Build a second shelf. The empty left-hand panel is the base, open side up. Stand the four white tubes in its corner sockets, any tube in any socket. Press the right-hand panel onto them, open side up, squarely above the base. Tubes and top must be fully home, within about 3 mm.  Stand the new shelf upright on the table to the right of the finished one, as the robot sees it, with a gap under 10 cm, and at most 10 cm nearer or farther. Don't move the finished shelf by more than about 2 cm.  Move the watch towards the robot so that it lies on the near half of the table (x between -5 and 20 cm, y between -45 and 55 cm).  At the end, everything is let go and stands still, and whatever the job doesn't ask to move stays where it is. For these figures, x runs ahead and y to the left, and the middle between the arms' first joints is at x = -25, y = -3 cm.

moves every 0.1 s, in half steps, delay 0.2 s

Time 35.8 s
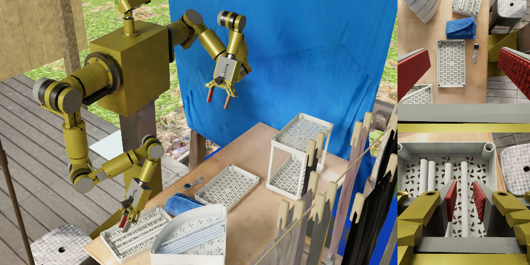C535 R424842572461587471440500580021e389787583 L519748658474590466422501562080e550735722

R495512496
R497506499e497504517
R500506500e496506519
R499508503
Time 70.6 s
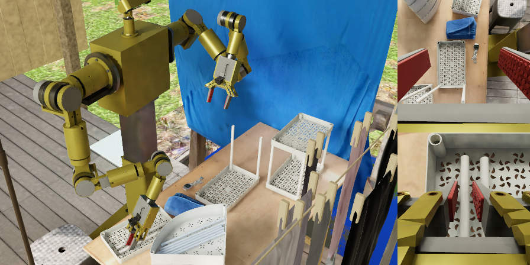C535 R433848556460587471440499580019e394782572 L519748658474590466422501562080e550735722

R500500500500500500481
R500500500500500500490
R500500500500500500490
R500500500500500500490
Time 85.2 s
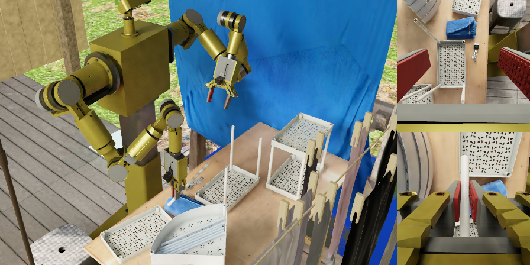C535 R483800581502600504437498578010e428766576 L519748658474590466422501562080e550735722

hold
hold
hold
R502504506503498498490e497504502
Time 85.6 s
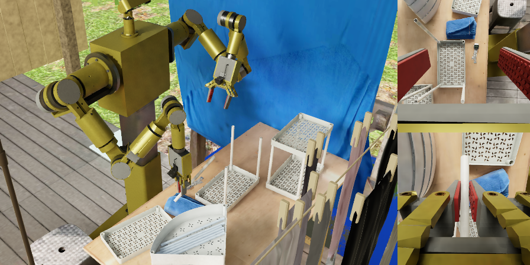C535 R485799582503600505438498578010e429765576 L519748658474590466422501562080e550735722

R506520523509496496490e486516507
R511540545517490493490e473528513
R517556565526486488490e459540518
R517564583531486484490e445550525
R515564595536486481490e435554532
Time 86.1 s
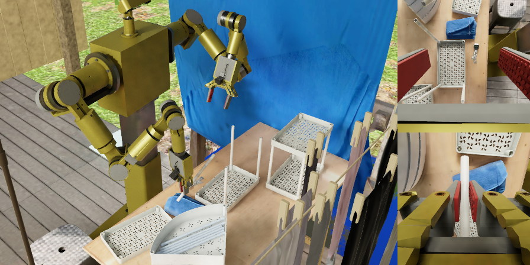C535 R488806592509598518432493573010e424770579 L519748658474590466422501562080e550735722

R517562602539488476490e423556537
R515556598537492473490e415554542
R512548590536498471490e408548547
R510538580533502471490e403542550
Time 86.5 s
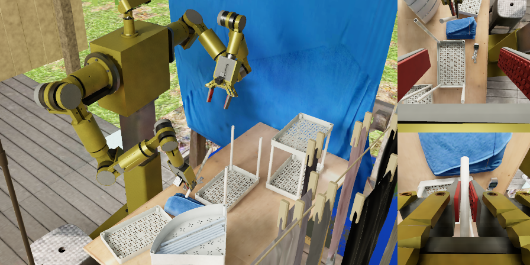C535 R494819613524586546423488562010e409780587 L519748658474590466422501562080e550735722

R508530567529508471490e402534551
R508524548524512472490e403524550
R501522531520514472490e407516548
R499518513515518476490e413510546
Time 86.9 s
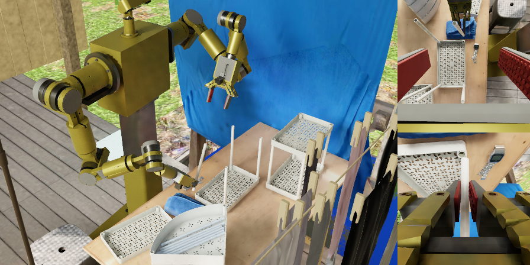C535 R497825628545565561423493564010e389788597 L519748658474590466422501562080e550735722

R494518502511518483490e426504540
R492514496506514487490e442500532
R494510494503512491490e455498523
R495508496502508496490e473498513
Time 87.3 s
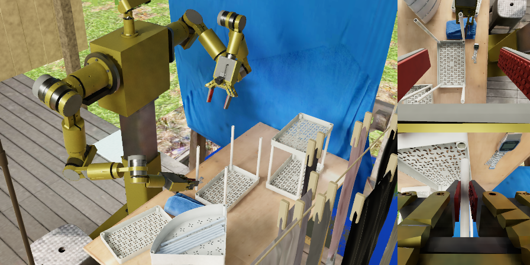C535 R498827628563551559432499573010e373790605 L519748658474590466422501562080e550735722

R494504499e490500507
hold
hold
hold
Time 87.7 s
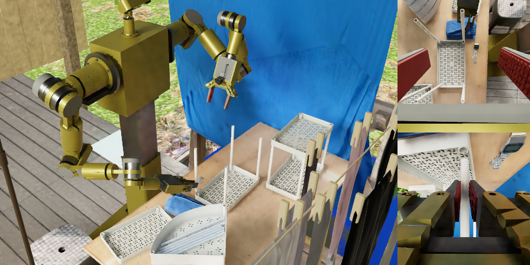C535 R497828628565550557434500575010e370789607 L519748658474590466422501562080e550735722

hold
R503506501
R506512501
R504514502
R503510501e493500478
R501508502e491500475
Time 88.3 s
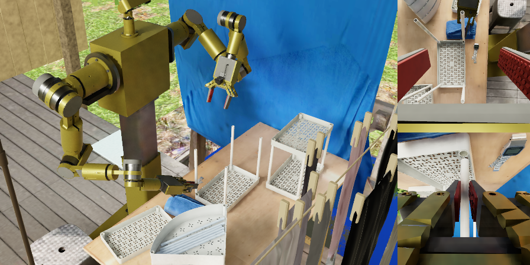C535 R497830628565550557434500575010e369789606 L519748658474590466422501562080e550735722

R498512501
R500510500
R500508500
R500506500
